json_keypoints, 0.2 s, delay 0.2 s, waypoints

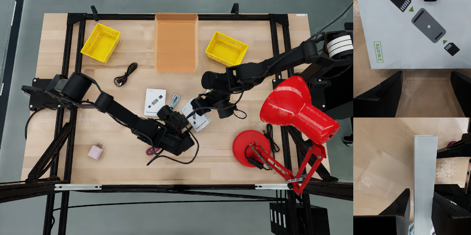R -82 -80 68, -33 51 -80, -45 66 61, 16. L -119 -28 14, 44 -62 -64, -82 -57 -1, 49. Camera -312 15 953, 22 -1 -97, 0 -100 1
{"right": {"points": [-41.9, -141.1, 163.6, -73.8, -92.3, 57.1, -90.0, -68.5, 79.0]}, "left": {"points": [-171.7, 46.7, 91.6, -147.1, -48.1, 14.1, -90.0, -8.5, 14.9]}}

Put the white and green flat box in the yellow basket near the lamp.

{"right": {"points": [-25.9, -169.7, 216.9, -44.4, -112.5, 112.1, -50.0, -89.8, 129.5]}, "left": {"points": [-141.7, 111.2, 144.9, -117.9, 28.8, 56.5, -80.5, 68.5, 46.9]}}
